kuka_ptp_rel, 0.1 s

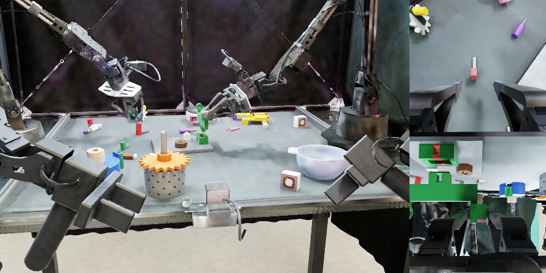R joints -5 4 52 -16 -34 9, 5 -32 108, -7 92 -39, -100 -8 -1, 19. L joints 21 -12 51 29 25 -48, 160 181 68, 36 -37 -86, -71 -71 0, 44. Camera -1022 106 369, 95 -11 -30, -12 -99 0

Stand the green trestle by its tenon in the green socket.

R: PTP_REL {A1 -0.14, A2 0.16, A3 0.02, A4 -0.16, A5 -0.17, A6 0.07}
R: GRIP(0.0)
L: PTP_REL {A1 0.02, A2 0.03, A3 0.00, A4 -0.06, A5 0.04, A6 0.00}
L: GRIP(44.7)
